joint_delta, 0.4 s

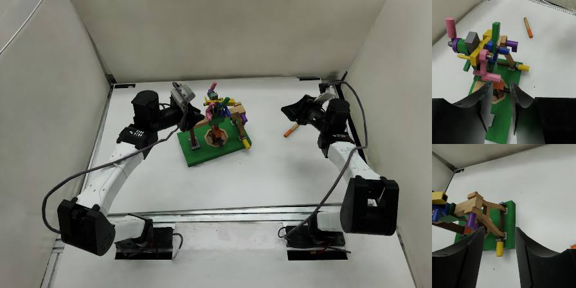R joints -5 77 47 17 -34 28, 402 -227 243, 85 49 -18, 32 -76 -56, 37. L joints -19 71 62 -7 36 12, 333 93 316, 56 -80 -22, -83 -56 -4, 22. Camera -191 23 964, 53 2 -85, -1 -100 -3

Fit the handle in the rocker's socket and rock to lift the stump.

R511507583323569533501 L540319295697466385499
